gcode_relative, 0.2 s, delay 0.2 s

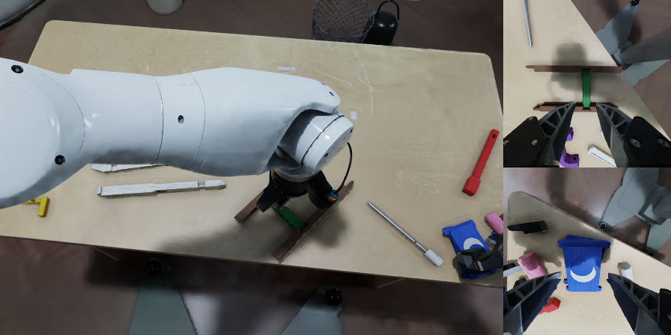R 405 -470 40, 23 12 -97, -49 87 0, 72. L 421 -89 110, 1 -1 -100, -81 58 -1, 31. Camera 181 -62 745, 41 7 -91, 17 -99 0

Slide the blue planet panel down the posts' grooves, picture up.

T1 G91 G1 X0.5 Y0.3 Z-3.0 A0.0 B0.0 C0.0 S32.2
T2 G91 G1 X0.0 Y0.0 Z0.0 A0.0 B0.0 C0.0 S32.0
